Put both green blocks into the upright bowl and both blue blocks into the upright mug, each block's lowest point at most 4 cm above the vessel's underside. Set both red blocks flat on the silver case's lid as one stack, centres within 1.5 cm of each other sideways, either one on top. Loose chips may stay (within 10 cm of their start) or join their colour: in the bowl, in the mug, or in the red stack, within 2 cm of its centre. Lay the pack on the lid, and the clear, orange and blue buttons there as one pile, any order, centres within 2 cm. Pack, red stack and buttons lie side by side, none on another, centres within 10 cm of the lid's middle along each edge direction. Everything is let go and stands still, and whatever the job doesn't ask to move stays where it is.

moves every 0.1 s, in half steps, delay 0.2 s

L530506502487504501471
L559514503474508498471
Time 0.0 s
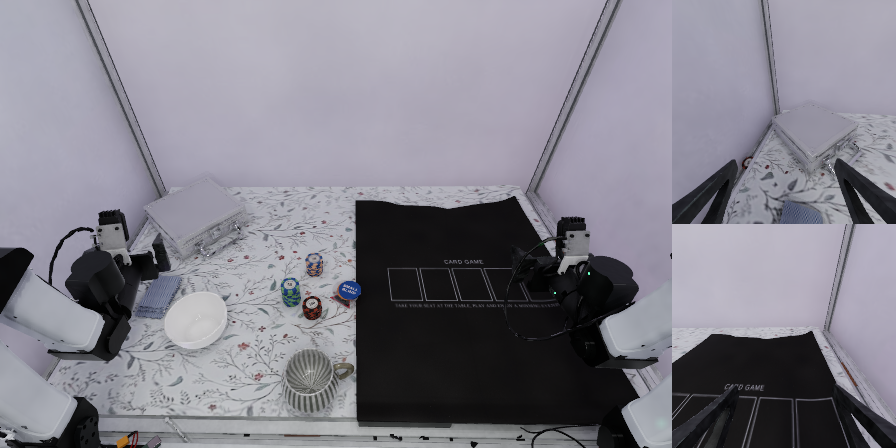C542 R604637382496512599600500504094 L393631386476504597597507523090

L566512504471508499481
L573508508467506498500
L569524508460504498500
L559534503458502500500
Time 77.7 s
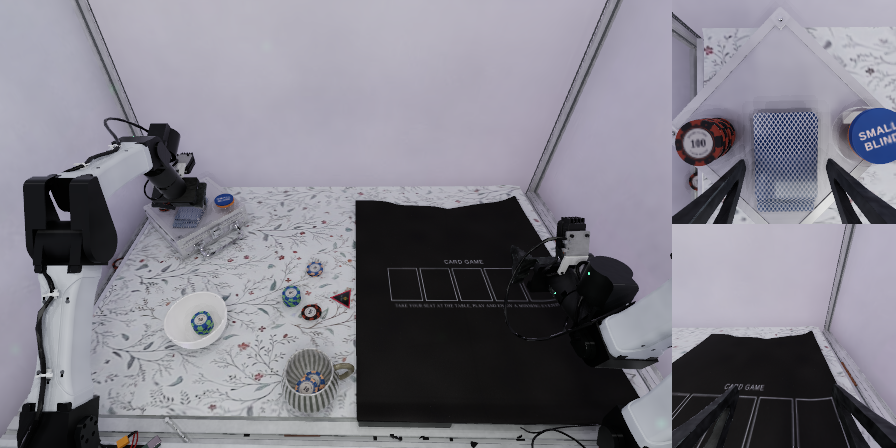C542 R604637382496512599600500504094 L402650434499590543600501499079

L501434478507500500500
L500486448502500501500
L501490441507500500500
L499478467513500499500
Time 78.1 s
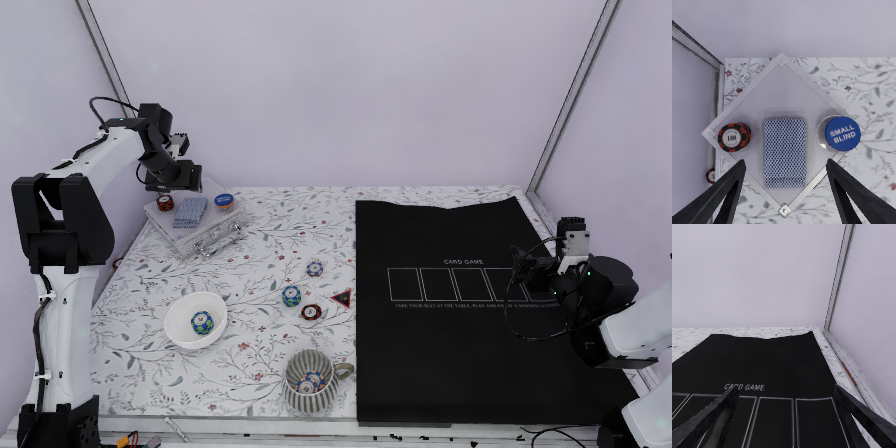C542 R604637382496512599600500504094 L402640431499589546600501499079

L499464484522500501500
L500464497524500500500
L500484483517500500500
L499488484514500501500
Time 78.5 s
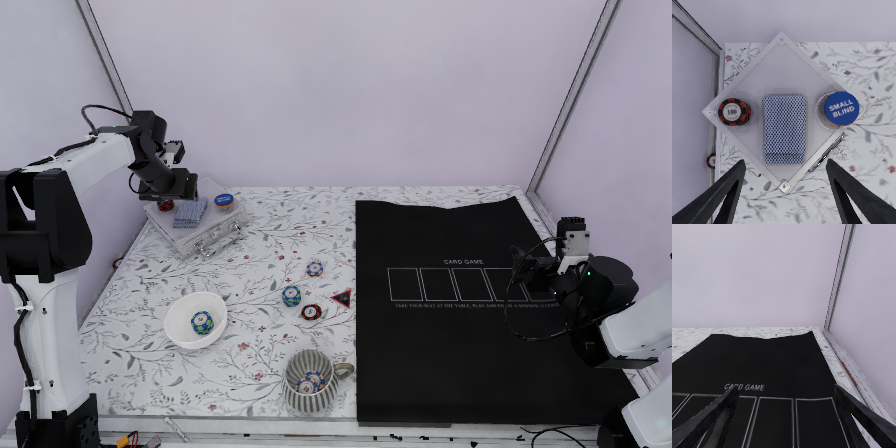C542 R604637382496512599600500504094 L402637426499586551600501499079

L500484490514500501500
L500486490513500499500
L498486489513500499500
L499488487513500499500
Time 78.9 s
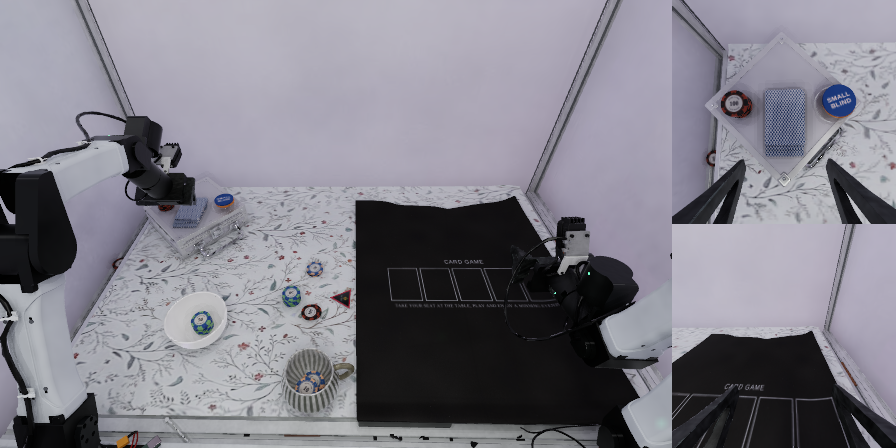C542 R604637382496512599600500504094 L402637422499584554600501499079

L500488490510500500500
L500488497510500500500
L500490503507500500500
L500494503
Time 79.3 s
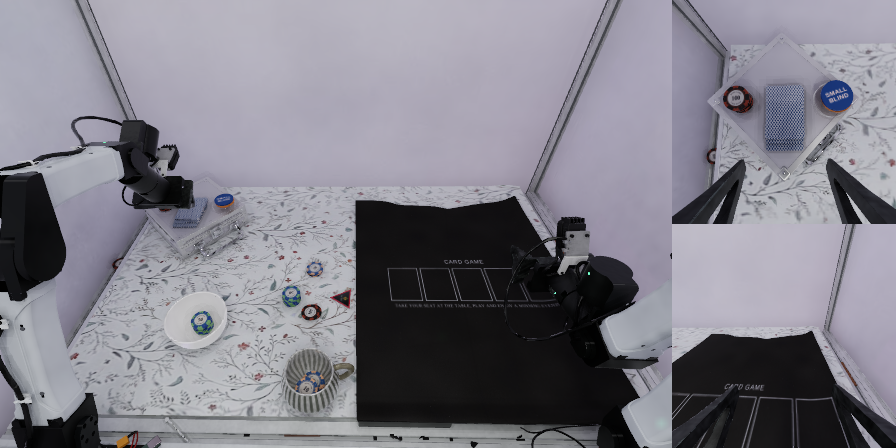C542 R604637382496512599600500504094 L402636421499582557600502499079

hold
hold
hold
hold
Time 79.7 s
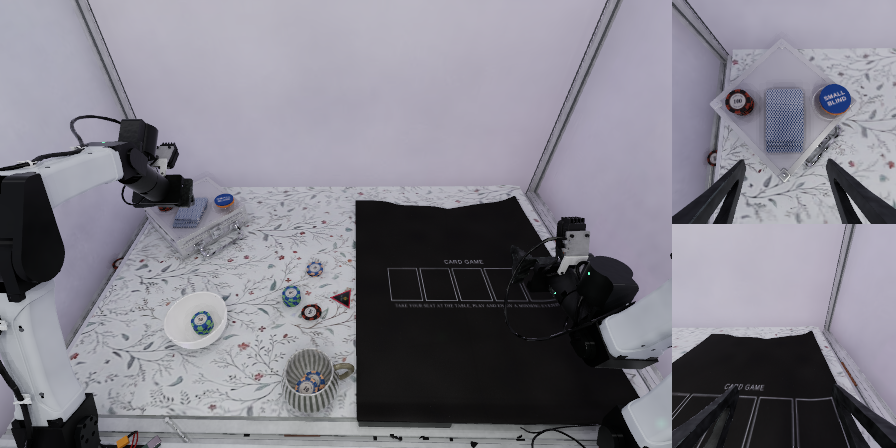C542 R604637382496512599600500504094 L402636421499582558600502499079

hold
hold
hold
hold
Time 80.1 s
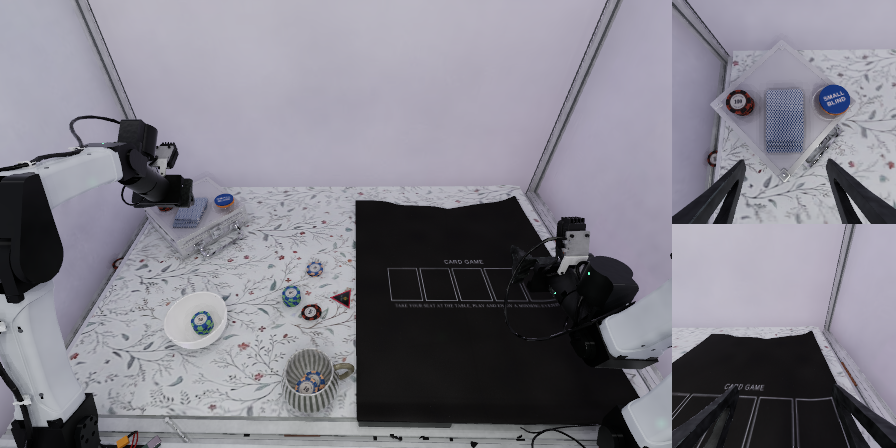C542 R604637382496512599600500504094 L402635421499581559600502499079

hold
hold
hold
hold
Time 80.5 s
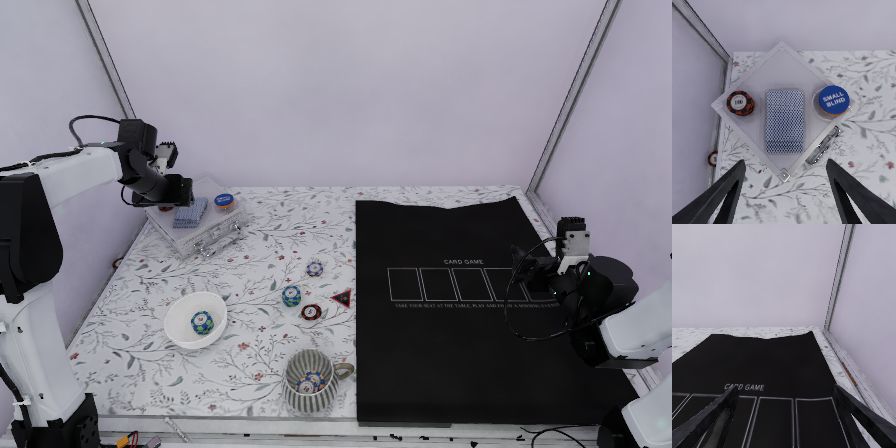C542 R604637382496512599600500504094 L402635421499581559600502499079

hold
hold
hold
hold
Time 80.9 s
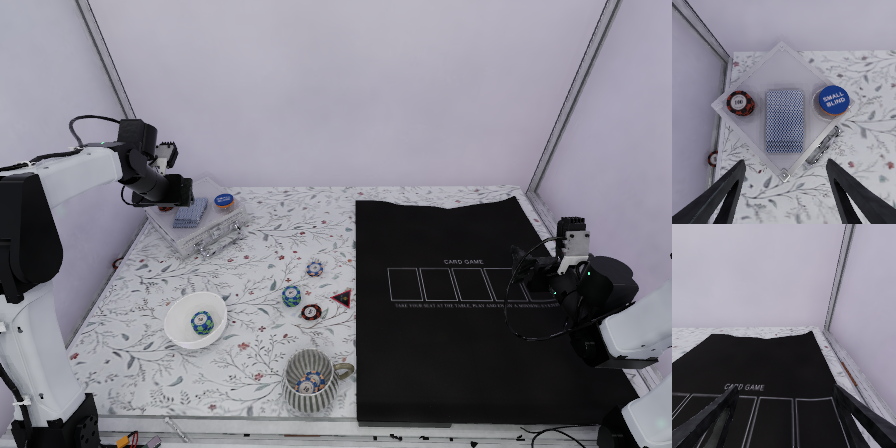C542 R604637382496512599600500504094 L402635421499581559600502499079

hold
hold
hold
hold
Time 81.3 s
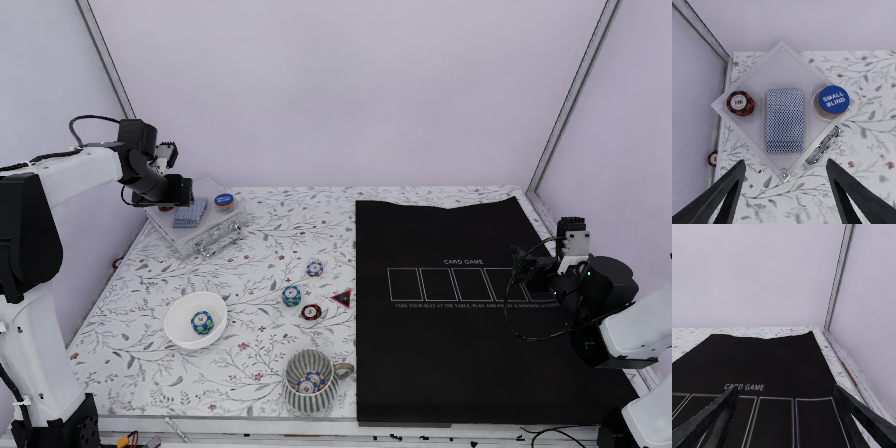C542 R604637382496512599600500504094 L402635421499581559600502499079

done
